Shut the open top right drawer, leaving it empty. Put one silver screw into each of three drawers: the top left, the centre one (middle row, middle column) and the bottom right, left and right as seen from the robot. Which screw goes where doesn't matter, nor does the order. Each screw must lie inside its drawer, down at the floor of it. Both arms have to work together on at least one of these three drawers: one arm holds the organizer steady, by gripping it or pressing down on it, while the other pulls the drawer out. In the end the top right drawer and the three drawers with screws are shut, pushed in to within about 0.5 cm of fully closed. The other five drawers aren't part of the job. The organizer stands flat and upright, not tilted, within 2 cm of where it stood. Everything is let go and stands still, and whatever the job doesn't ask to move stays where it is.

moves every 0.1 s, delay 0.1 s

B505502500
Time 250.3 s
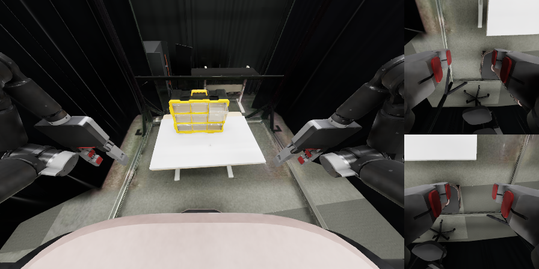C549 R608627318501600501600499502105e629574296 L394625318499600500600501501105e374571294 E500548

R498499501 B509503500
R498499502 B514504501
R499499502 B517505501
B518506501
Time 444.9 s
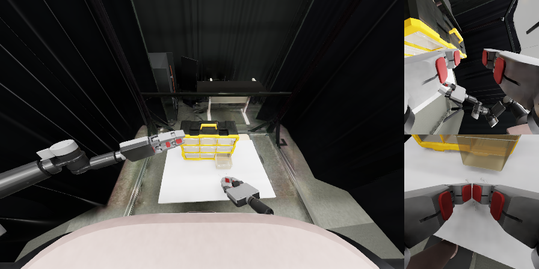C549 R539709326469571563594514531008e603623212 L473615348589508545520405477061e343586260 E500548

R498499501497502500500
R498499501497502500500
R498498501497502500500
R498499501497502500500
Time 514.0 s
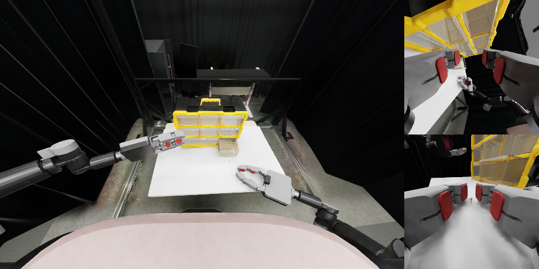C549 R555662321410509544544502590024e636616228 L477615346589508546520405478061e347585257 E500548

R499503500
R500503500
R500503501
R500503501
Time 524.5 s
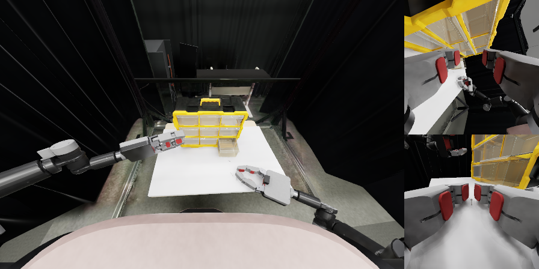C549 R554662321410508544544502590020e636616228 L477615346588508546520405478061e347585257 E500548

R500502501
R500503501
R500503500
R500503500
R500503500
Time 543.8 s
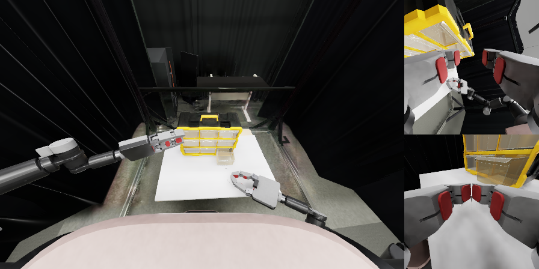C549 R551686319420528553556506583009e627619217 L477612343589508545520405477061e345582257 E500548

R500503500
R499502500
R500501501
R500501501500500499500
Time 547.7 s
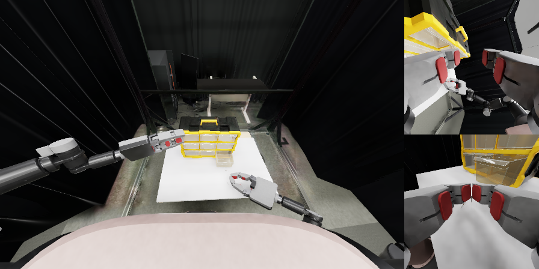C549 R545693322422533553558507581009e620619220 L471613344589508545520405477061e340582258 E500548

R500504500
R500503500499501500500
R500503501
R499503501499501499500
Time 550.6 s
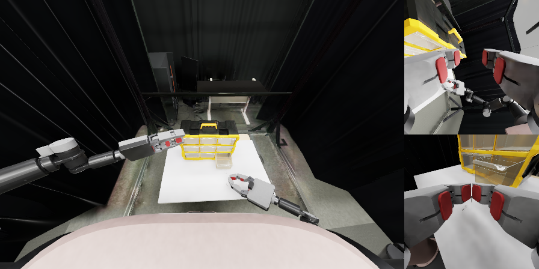C549 R546699325425536555561508578009e619621222 L473613348589508545520405478061e342583261 E500548

Re500499500 Le500499500
Re500499500 Le500500500
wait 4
R501501500
R500502500500500499500
R500504501499501498500
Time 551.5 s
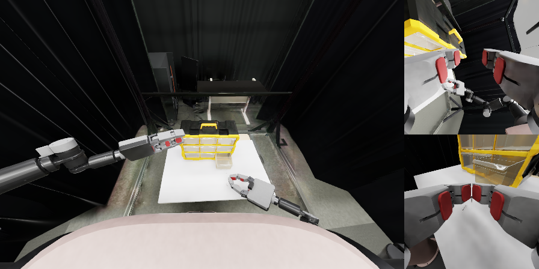C549 R547700325425537555562509578009e619621222 L473613348589508545520405478061e342583261 E500548

R500505501
R499504500
R500504500499501499500
R500504501
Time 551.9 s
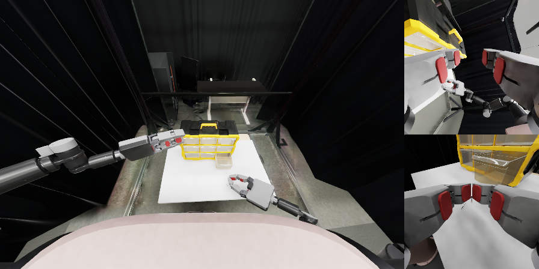C549 R547702326426539556563508577009e618621222 L473613348589508545520405478061e342583261 E500548

R499504500499501499500
R499504500
R500503500499501500500
R500503501
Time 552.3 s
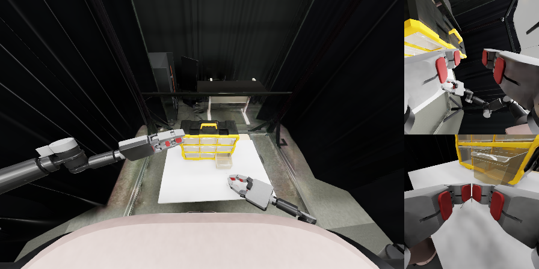C549 R546704326428540556564508577009e618622222 L473613348589508545520405478061e342583261 E500548

R500503501499501499500
R500502501
R500501500
R500502500
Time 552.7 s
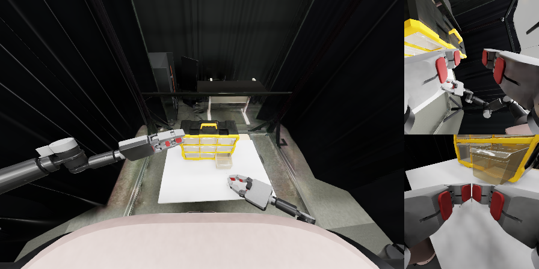C549 R546705326429541557565509576009e617622222 L473613348589508545520405478061e342583261 E500548

R500502500499501499500
R500502500
R499501499
R500502500
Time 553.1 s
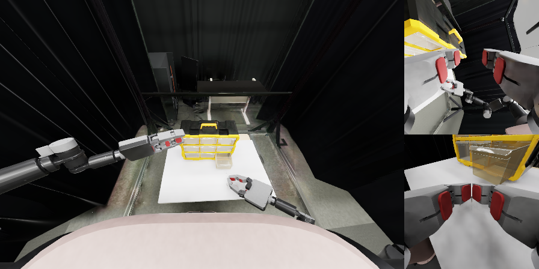C549 R546706326429542557566509575009e617622221 L473613348589508545520405478061e342583261 E500548

hold
R500501501499501499500
R500502501
hold
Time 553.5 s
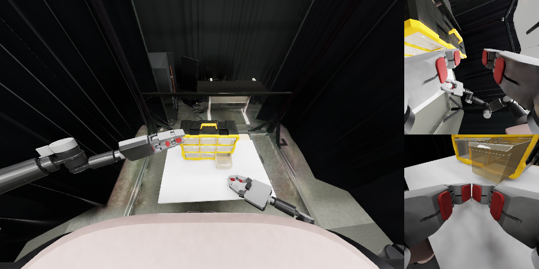C549 R547707326430544557566509574009e616622221 L473613348589508545520405478061e342583261 E500548

R500501500
R500502500
hold
hold
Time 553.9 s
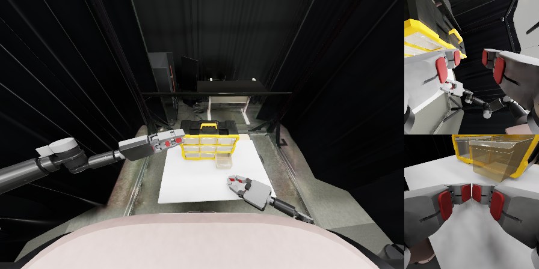C549 R546708326430544557566509574009e616622221 L473613348589508545520405478061e342583261 E500548

hold
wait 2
R500492500e500492498 L500492500e500492501
R500485500e500485498 L500485500e500485501
R500481500e500481499 L500482500e500481500
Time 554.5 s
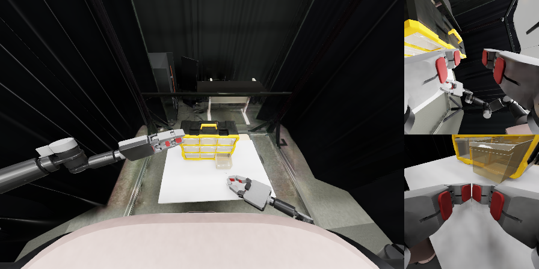C549 R546707326430544557566509574009e616621222 L473612348589508545520405478061e342582261 E500548

R500482500e500481499 L501482500e500482500
R500482500e500481499 L500482500e500482500
R500489500e500488499 L500489500e500489500
R500496500e500495499 L500496500e500495500
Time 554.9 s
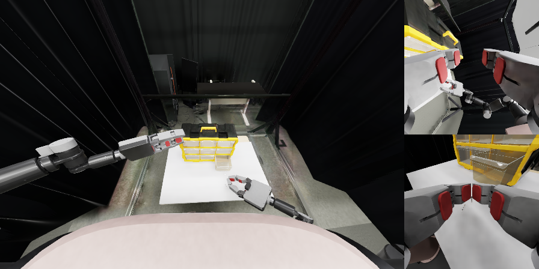C549 R547707324431544558567509573009e615622218 L475612347589508544520405477061e342582262 E500548

Re500499499 Le500499500
Re500499499 Le500499500
Re500499499 Le500499500
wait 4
R500500500
R500501500499501499500
R500504500
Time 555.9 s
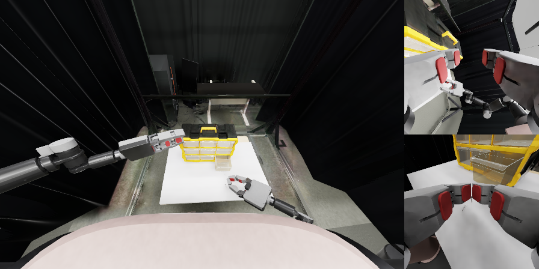C549 R547708324432544558568509573009e615622218 L475613347589508544520405477061e342582263 E500548

R499506500498501499500
R500505501
R500503500499501500500
R500505500499502499500
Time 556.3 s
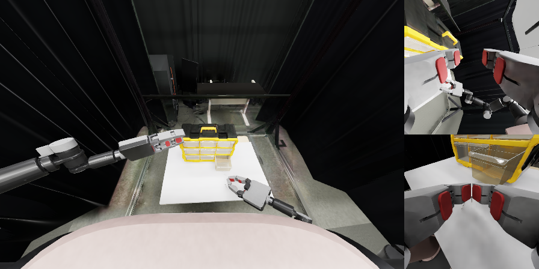C549 R547710324433546558569510572009e615622218 L475613347589508544520405477061e342582263 E500548

R499505501
R499504500499501499500
hold
R500501501
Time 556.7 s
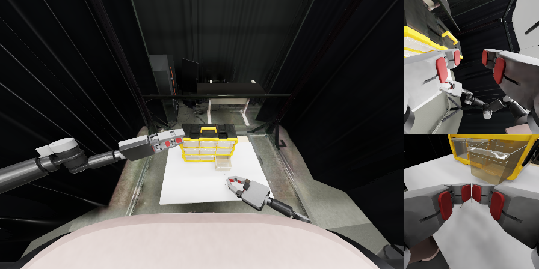C549 R548712325435548559570509570009e613622218 L475613347589508544520405477061e342582263 E500548

R500502501499501500500
R500503500
R500502500
R500502501499501499500
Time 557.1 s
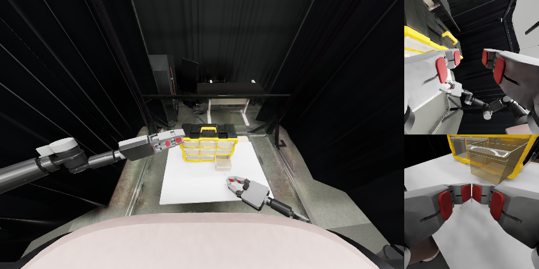C549 R547713325435549559571510570009e613623218 L475613347589508544520405477061e342582263 E500548

hold
R499501500
hold
R500502500
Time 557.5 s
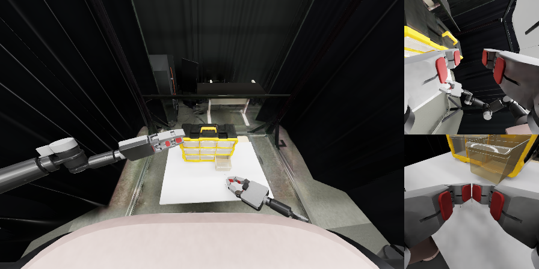C549 R547714325436550559572510569009e612623218 L475613347589508544520405477061e342582263 E500548

R500502501499501500500
R500502501
hold
R500501500499501499500
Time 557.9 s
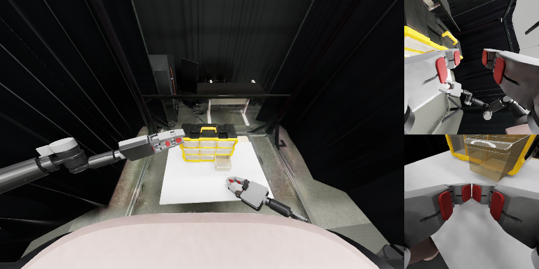C549 R547715325437550559572511568009e612623218 L475613347589508544520405477061e342582263 E500548

hold
R500501500
R500502500
hold
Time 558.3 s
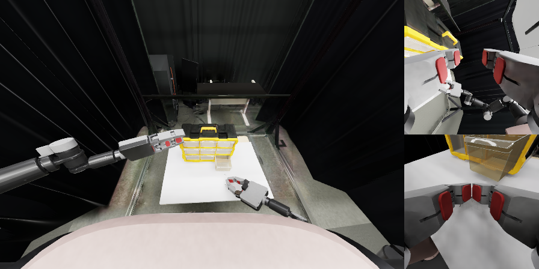C549 R547716325438551559573511568009e611623218 L475613347589508544520405477061e342582263 E500548

hold
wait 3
R506500501
R511500502500498500500
R510500501
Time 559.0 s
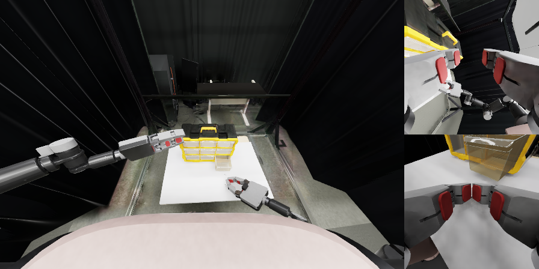C549 R548716325437551559573511568009e612623218 L475613347589508544520405477061e342582263 E500548

R509500502500498500500
R509500501
R509500502500498500500
R506500501
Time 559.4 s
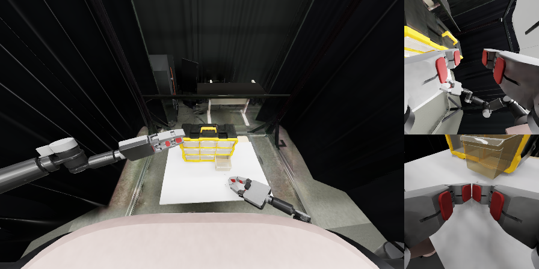C549 R552716326435551557570511570009e616622221 L475613347589508544520405477061e342582263 E500548

R507500501500499499500
R507500500500498500500
R506500501
R506500502
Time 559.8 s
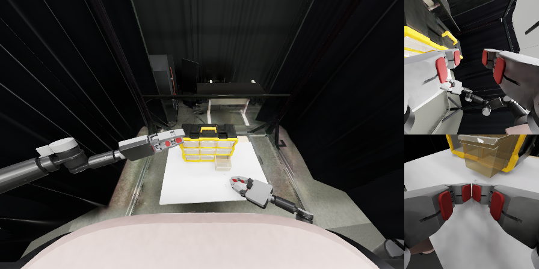C549 R554717326434551555569511572009e618622224 L475613347589508544520405477061e342582263 E500548

R505500501500499499500
R503499501
R503499500
R503500500
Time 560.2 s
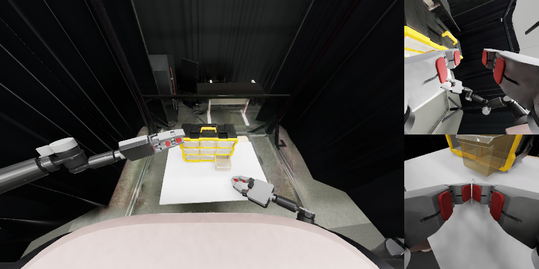C549 R557717326434552555568510572009e619622225 L475613347589508544520405477061e342582263 E500548

R504500500500499500500
R504500500e506498506
R503500501
R502500500500499500500
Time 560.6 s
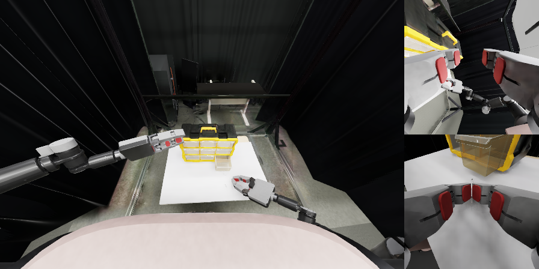C549 R558717327434551554568511573009e621621226 L475613347589508544520405477061e342582263 E500548

R502499500
R503499501
R502500501
R502500500500499500500
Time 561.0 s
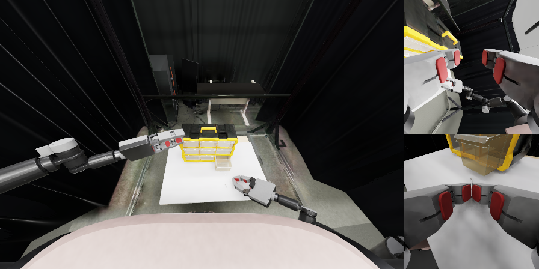C549 R559717327433551554567511573009e622621228 L475613347589508544520405477061e342582263 E500548

R502499500
R503500501
R502501500
R502501500
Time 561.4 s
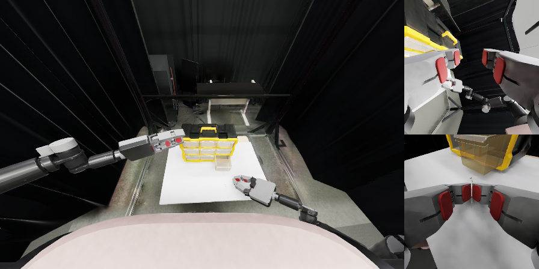C549 R560717327433551553567511574009e622621229 L475613347589508544520405477061e342582263 E500548

R502500500500499500500
hold
R501500501500500500508
R500500500500500500508
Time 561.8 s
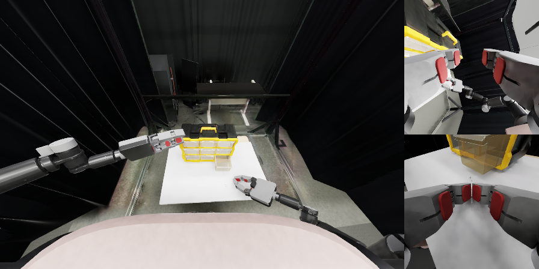C549 R561718327432551553566511574011e623621230 L475613347589508544520405477061e342582263 E500548

hold
hold
hold
hold
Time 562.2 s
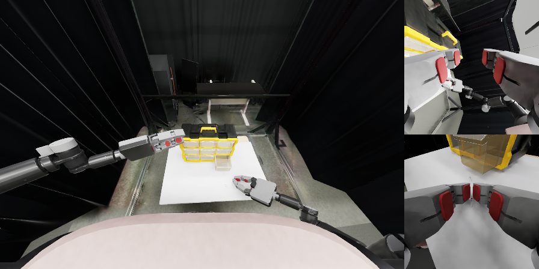C549 R561718327432551553566511574017e623621230 L475613347589508544520405477061e342582263 E500548

hold
hold
hold
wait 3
R500499500500500500508
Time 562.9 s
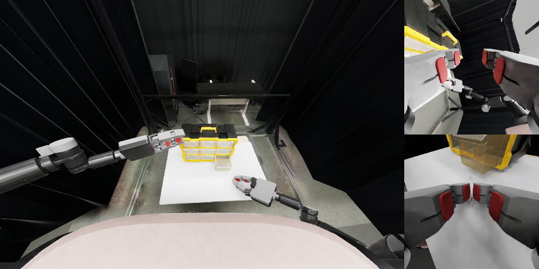C549 R561718327432551553566511574016e623621230 L475613347589508544520405477061e342582263 E500548

R500499500500500500509
hold
hold
hold
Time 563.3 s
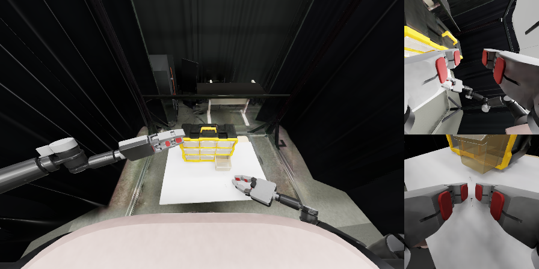C549 R561718327432551553566511574024e623621230 L475613347589508544520405477061e342582263 E500548

hold
hold
hold
hold
hold
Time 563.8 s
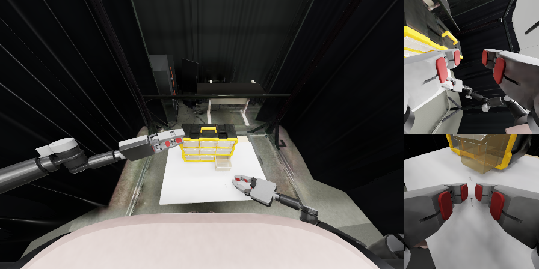C549 R561718327432551553566511574024e623621230 L475613347589508544520405477061e342582263 E500548

hold
hold
hold
hold
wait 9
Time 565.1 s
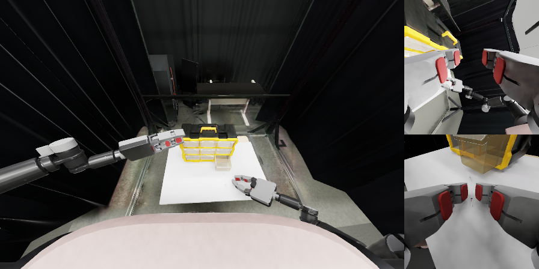C549 R561718327432551553566511574024e623621230 L475613347589508544520405477061e342582263 E500548

hold
hold
hold
hold
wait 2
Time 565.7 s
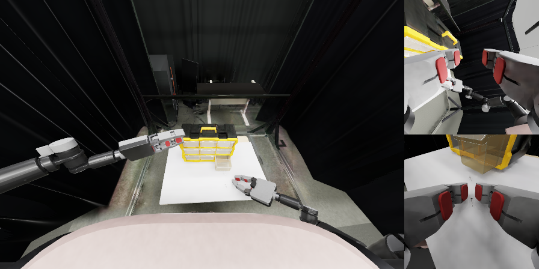C549 R561718327432551553566511574024e623621230 L475613347589508544520405477061e342582263 E500548

hold
hold
hold
hold
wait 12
